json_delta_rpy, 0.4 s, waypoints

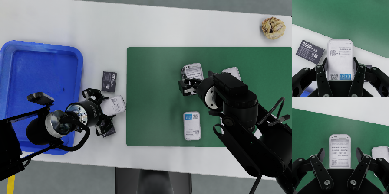R 388 -123 85, 41 10 -91, 22 -98 0, 77. L 274 159 53, 12 -31 -94, -93 -38 1, 60. Camera 307 31 695, 1 1 -100, 4 -100 -1

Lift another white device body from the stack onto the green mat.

{"right": {"position": {"x": 0.1, "y": 0.0, "z": 0.0}}, "left": {"position": {"x": 23.5, "y": 73.0, "z": 7.5}, "rotation": {"roll": -0.1, "pitch": -0.5, "yaw": 15.5}, "grip": 0.56}}
